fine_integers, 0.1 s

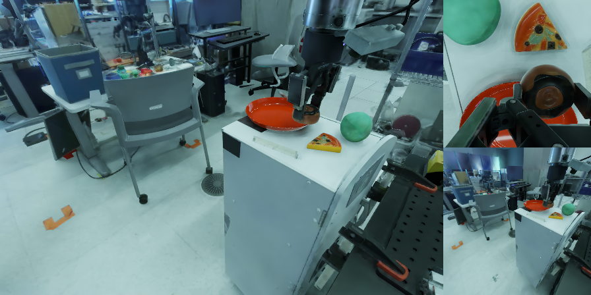R 534 29 462, 1 2 -100, 6 100 2, 60. Camera 330 464 687, 61 -53 -59, -67 -74 -2
53421,2917,46216,922,31281,293,5993

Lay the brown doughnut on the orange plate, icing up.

59001,1696,46690,496,31417,70,1978
